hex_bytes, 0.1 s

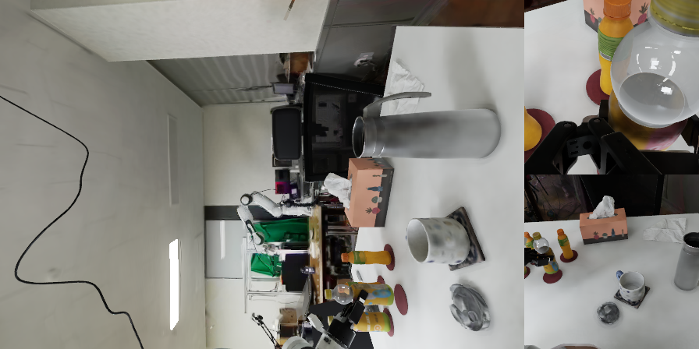R 942 261 168, 17 57 -80, -98 1 -20, 61. Camera 386, 97 -7 -25, 7 100 0

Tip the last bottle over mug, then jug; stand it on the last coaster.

7E47F680D800800800C05
